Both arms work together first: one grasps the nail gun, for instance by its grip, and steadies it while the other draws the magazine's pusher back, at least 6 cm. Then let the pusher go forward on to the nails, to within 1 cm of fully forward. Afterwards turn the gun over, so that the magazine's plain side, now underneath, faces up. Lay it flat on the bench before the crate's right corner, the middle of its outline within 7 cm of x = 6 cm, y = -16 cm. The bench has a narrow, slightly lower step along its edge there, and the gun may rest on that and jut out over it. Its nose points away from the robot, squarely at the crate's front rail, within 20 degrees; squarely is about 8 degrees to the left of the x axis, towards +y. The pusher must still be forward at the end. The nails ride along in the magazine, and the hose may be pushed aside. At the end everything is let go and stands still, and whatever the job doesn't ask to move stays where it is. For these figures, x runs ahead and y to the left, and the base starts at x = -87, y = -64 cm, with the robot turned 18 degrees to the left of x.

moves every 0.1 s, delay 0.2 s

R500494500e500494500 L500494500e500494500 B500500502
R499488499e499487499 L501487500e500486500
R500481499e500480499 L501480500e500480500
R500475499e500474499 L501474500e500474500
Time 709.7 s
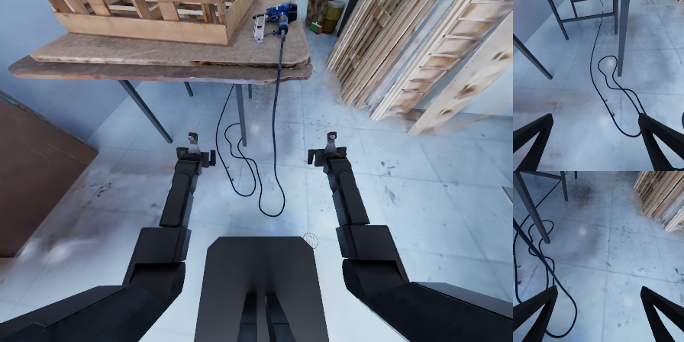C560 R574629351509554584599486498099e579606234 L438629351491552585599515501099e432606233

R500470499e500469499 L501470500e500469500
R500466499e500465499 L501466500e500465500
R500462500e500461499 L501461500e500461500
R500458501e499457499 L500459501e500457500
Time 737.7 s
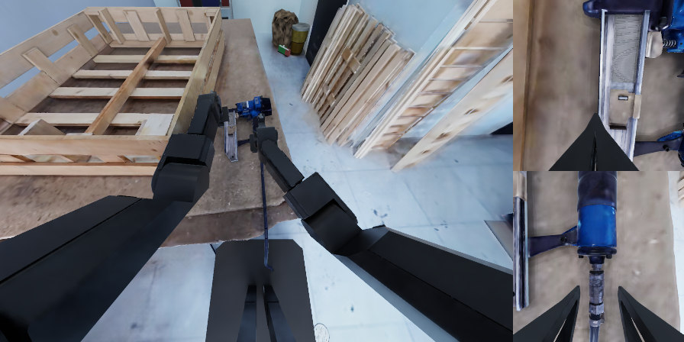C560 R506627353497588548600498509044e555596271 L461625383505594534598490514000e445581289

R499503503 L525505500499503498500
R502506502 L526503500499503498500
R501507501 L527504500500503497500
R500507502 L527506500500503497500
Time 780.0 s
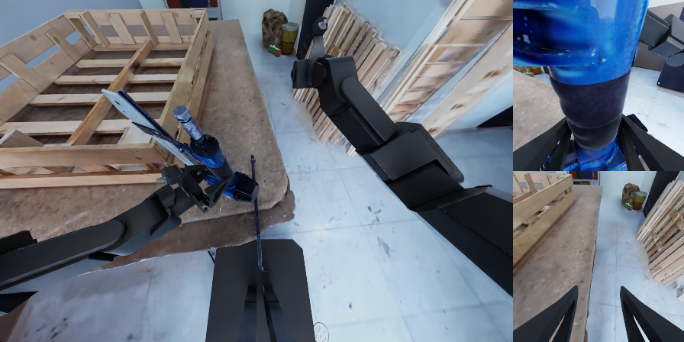C560 R535562379480543588598499522049e597568289 L478580293576506564564502423052e373554237

L482508476494504501490
L479504473495507500490
L473507468494508502490
L477511479494504503490
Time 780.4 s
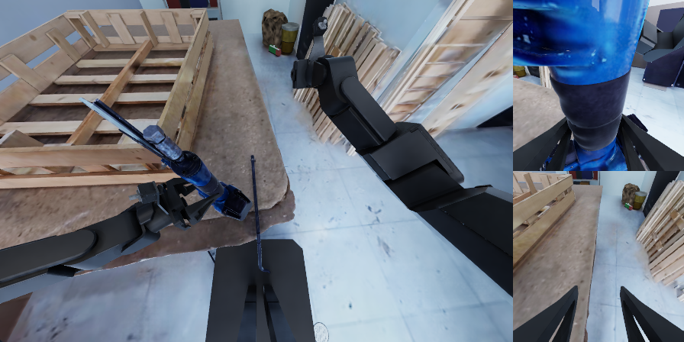C560 R535562379480543588598499522049e597568289 L472579283584507554554502416052e368540234

L476512482494504503490
L472510479496506502490
L466512473495507504490
L472516482493503505490
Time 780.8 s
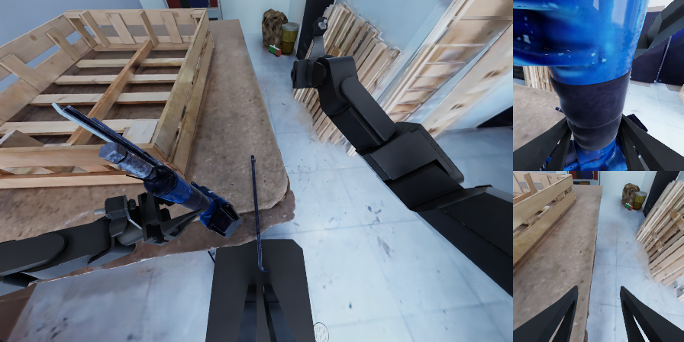C560 R535562379480543588598499522049e597568288 L465578274590507544543502410052e366526233

L470519486494503505490
L465515486496505503490
L458516483495506505490
L465519489494502506490
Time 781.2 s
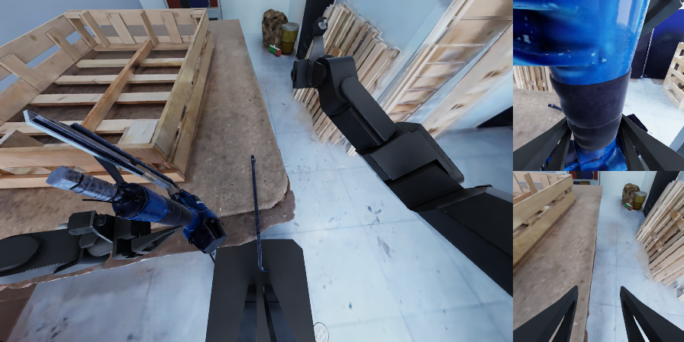C560 R535562379480543588598499522049e597568288 L456579266594507532532502405052e365515233

L463519493494500506490
L460516491495502503490
L454516488495504505490
L463518495495500507490
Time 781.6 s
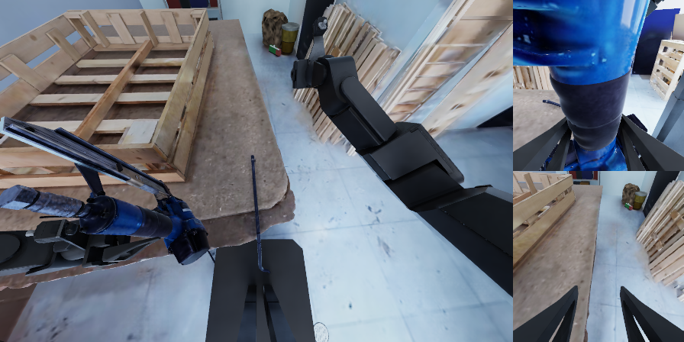C560 R535562379480543588598499522049e597568289 L446580262597508522522502402052e366508233

L461518502495495506490
L458516503495495503490
L452518502495496504490
L447522504496495507490
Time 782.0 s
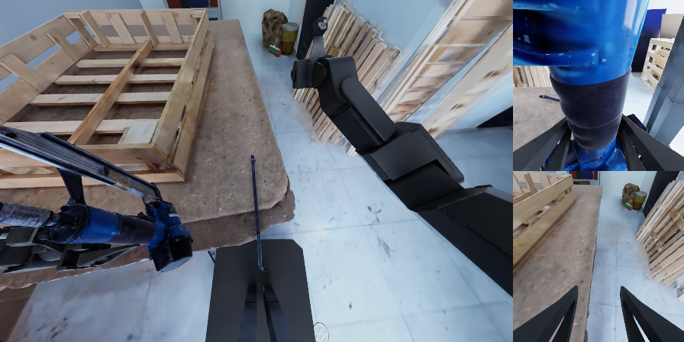C560 R535562379480543588598499522049e597568288 L435582261598508518518502402052e366505233

L445519507497494506490
L447518505496495506490
L448518505496494506490
L448518507498494505490
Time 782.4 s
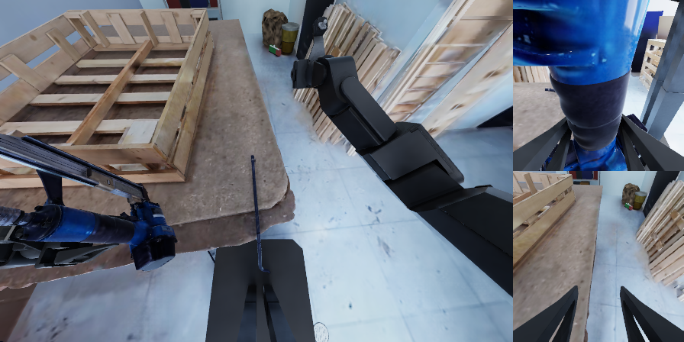C560 R535562379480543588598499522049e597568288 L421586261598510516517500401052e366505233

L449518507498494504490
L450522508497494505490
L452525507498494506490
L466524507499493504490
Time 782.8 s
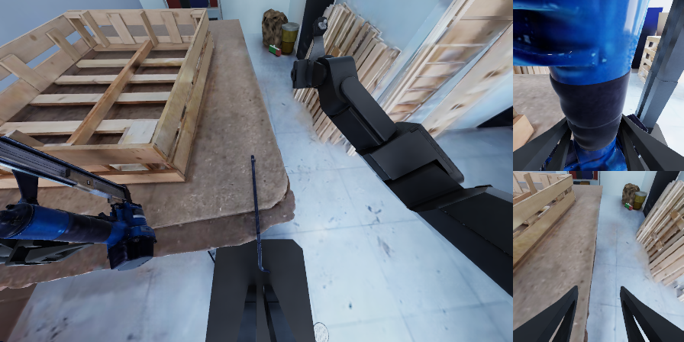C560 R535562379480543588598499522049e597568289 L405588261598514516516499401052e366506233

L486527505497495510490
L500530502496497516490
L512531500496498518490
L519528500495498517490
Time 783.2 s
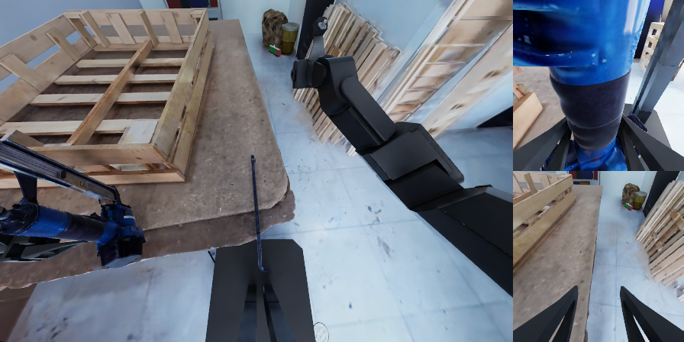C560 R535562379480543588598499522049e597568289 L399597263594530515516500401052e366508232

L525518502495499515490
L528511504496499515490
L519508502496498513490
L518509501495498513490
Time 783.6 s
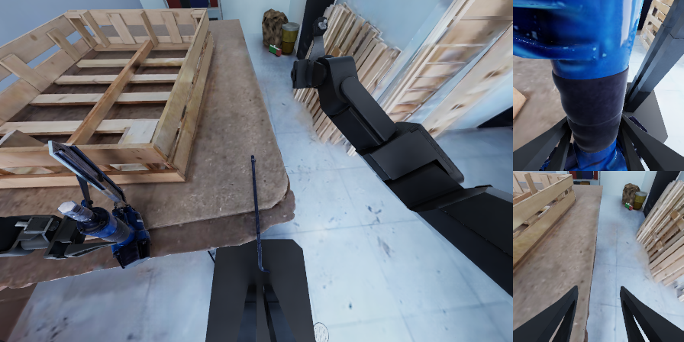C560 R535562379480543588598499522049e597568288 L412605263585551510512499401052e366507232

L519514502494498516490
L514514501495498512490
L515518501495498512490
L519526500493498516490
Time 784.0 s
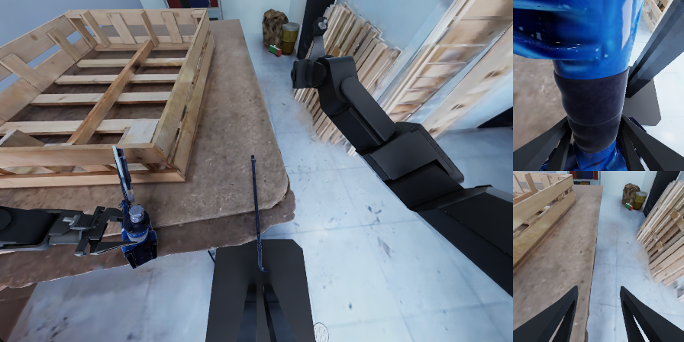C560 R535562379480543588598499522049e597568288 L421607263574567504508498400052e366508231

L519531497494498517490
L517535495494497517490
L509537492492497519490
L503539490491497519490
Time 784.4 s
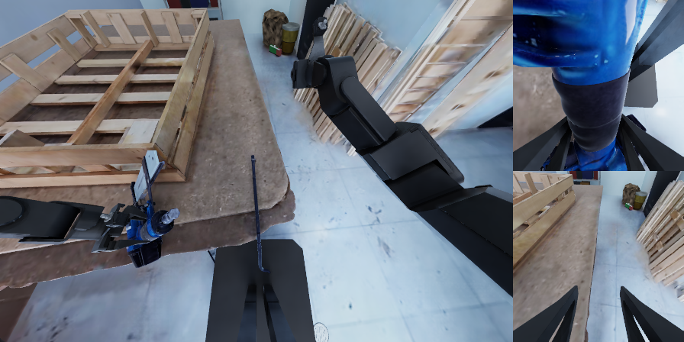C560 R535562379480543588598499522049e597568288 L429611264556583500505497400052e365513231

L496541487490496520490
L489543485490495523490
L485544483489496523490e505547500
L488543480488497521490e507550500
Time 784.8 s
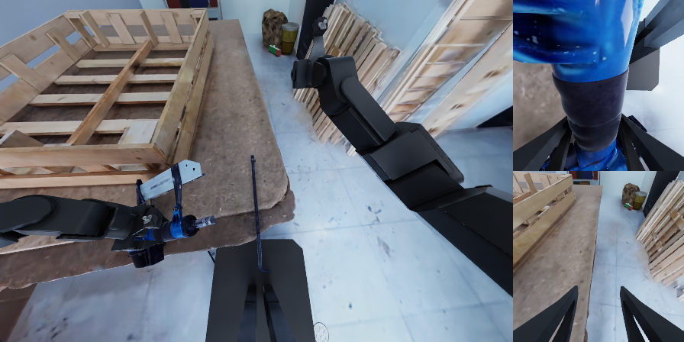C560 R535562379480543588598499522049e597568289 L432617264533595498504496400052e366524232

L492542480489495519490
L492542478489496520490
L488542478489496520490
L488540480489496518490
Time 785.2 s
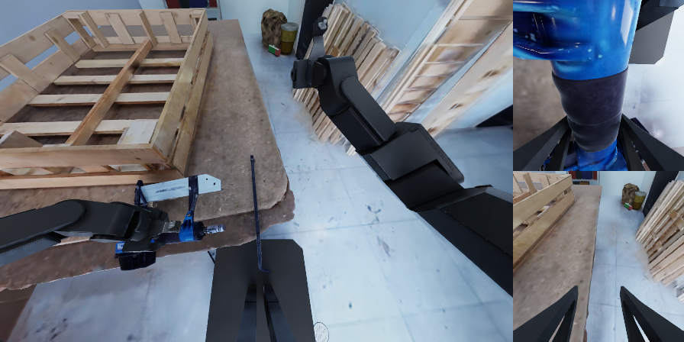C560 R535562379480543588598499522049e597568288 L428626261504600493503493400053e368537234

L488534483490496515490
L495526488492496510490
L499520491493496506490
L502517492494495504490
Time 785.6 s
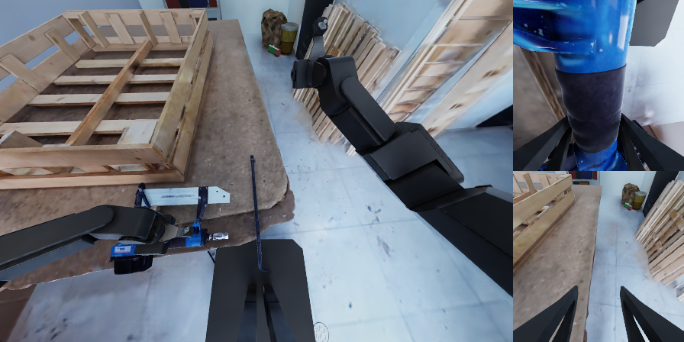C560 R535562379480543588598499522049e597568289 L427633259490599489504489401052e370547236

L503516493494495504490
L505515493494496503490
L506515494494496502490
L508515494494496502490e508516508
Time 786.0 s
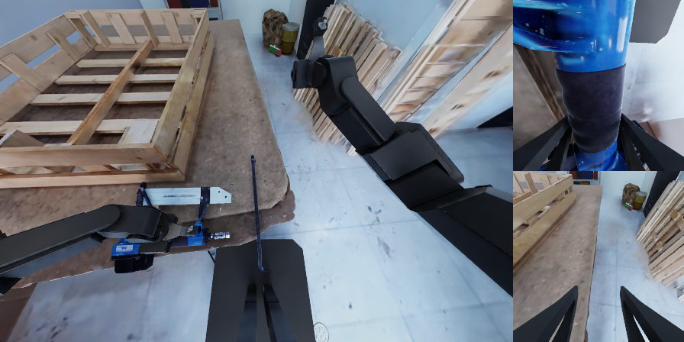C560 R535562379480543588598499522049e597568288 L428633261487599489505490401052e371549237

L507515492494496502490e508514509
L506514491494497501490
L505514489494497501490
L505514489494497501490
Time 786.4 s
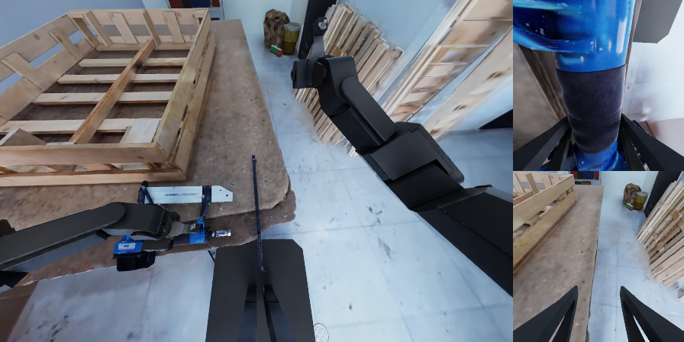C560 R535562379480543588598499522049e597568288 L428634262486598489506490401052e372550239

L505514489494497501490
L505514489494497501490
L504512489495497501490
L504510489495498500490
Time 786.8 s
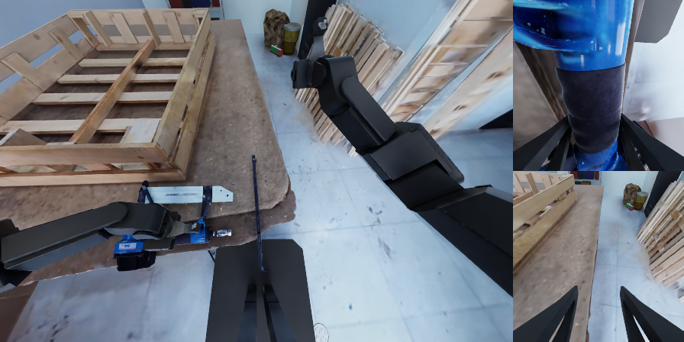C560 R535562379480543588598499522049e597568288 L429634262485598488507489401052e372551239

L505509490496499499490
L504509490496499499490
L504509489496499500490
L504509489496499500490
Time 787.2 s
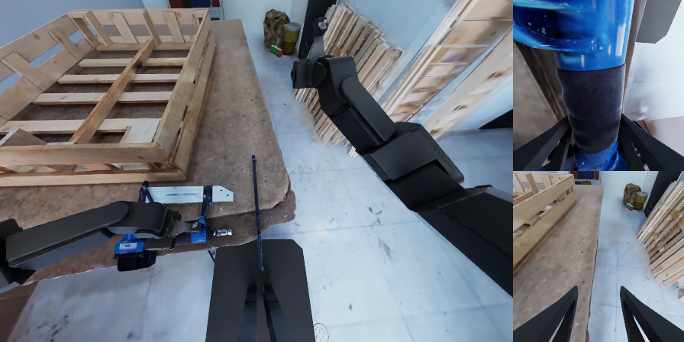C560 R535562379480543588598499522049e597568288 L429634262485598487508488401052e373552240

L504509489496499500490
L504509489496499500490
L504509489496499499490
L504509489496499499490
L504509489496499500490
L504509489496499500490
L504509489496499499490
L504509489496499499490
L504509489496499500490
L504509489496499500490
L504509489496499499490
L504507490496499499522
L504505490496499500522
L505495491496499500520
L502485492496499501500
L502473497498499498500
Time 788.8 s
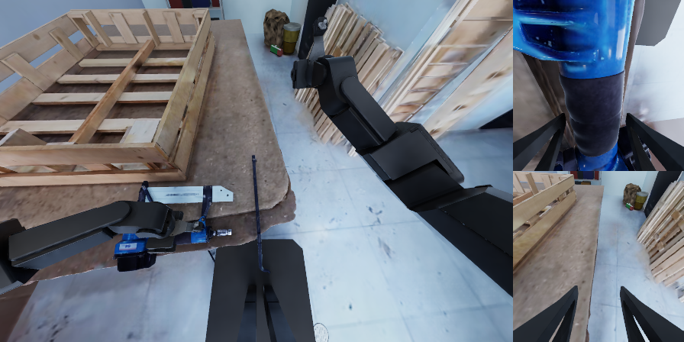C560 R535562379480543588598499522049e597568289 L431634262487598485508486401072e373552240

L499466499498499496500e489468503
L491459499499499495500e486456500
L479456499499498498500
L475474493497497502500
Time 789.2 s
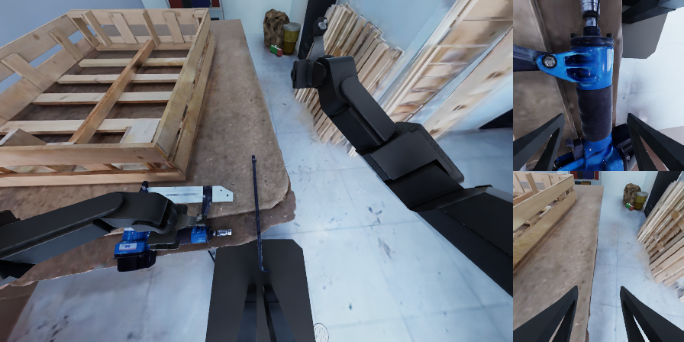C560 R535562379480543588598499522049e597568289 L440620266502599487506487401072e372548242

L479493493498498505500
L479502490497498506500
L479503489496498506500
L478503489496498507500
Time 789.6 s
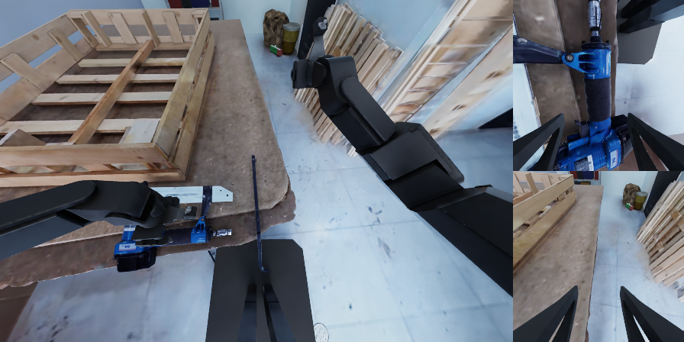C560 R535562379480543588598499522049e597568288 L439613266506599488506487401072e369540241

L477503490496498507500
L483502491497498505500
L490503493497499503500
L495502495
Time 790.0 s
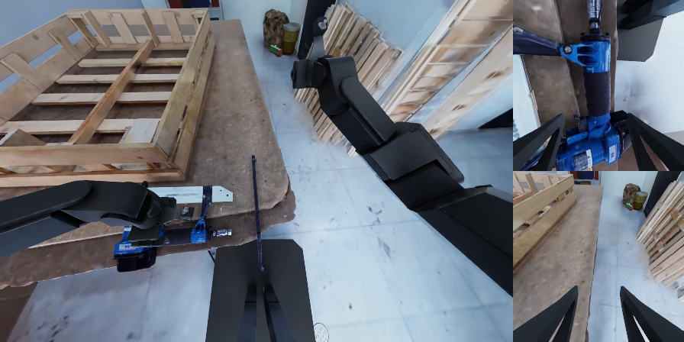C560 R535562379480543588598499522049e597568288 L436613265502599487508487401072e369539241

L496501499
L498500499
L498499499
hold
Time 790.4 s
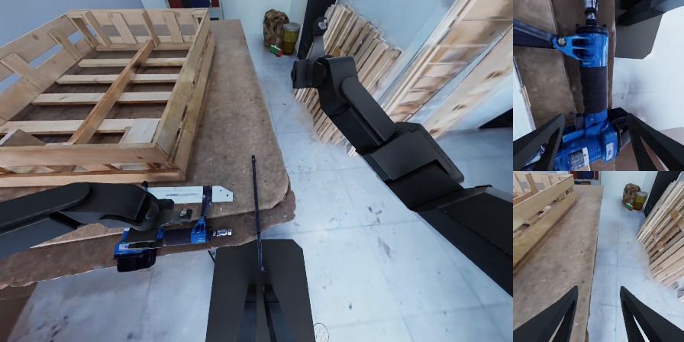C560 R535562379480543588598499522049e597568288 L434614264501599486508486401072e368538240

hold
hold
hold
hold
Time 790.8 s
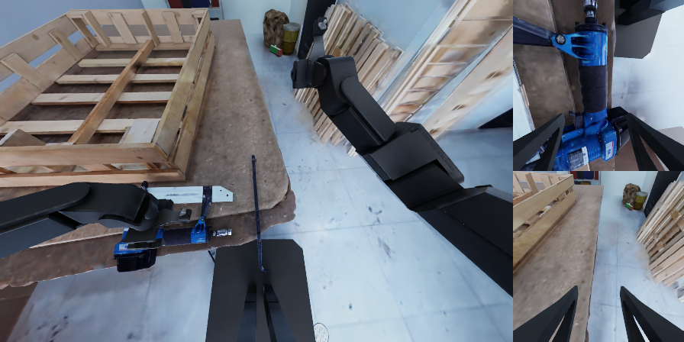C560 R535562379480543588598499522049e597568288 L434614264500599485508485401072e368538240

hold
hold
hold
hold
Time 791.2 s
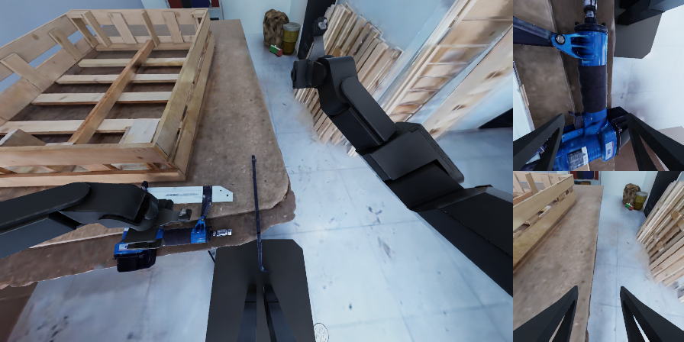C560 R535562379480543588598499522049e597568288 L434614264501599485508485401072e368538240

hold
hold
hold
hold
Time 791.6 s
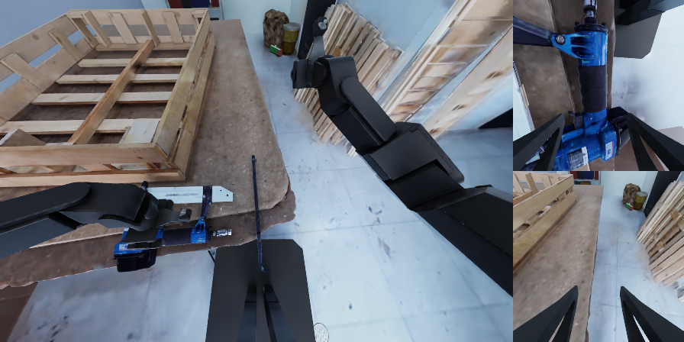C560 R535562379480543588598499522049e597568288 L434614264501599485508485401072e368538240

hold
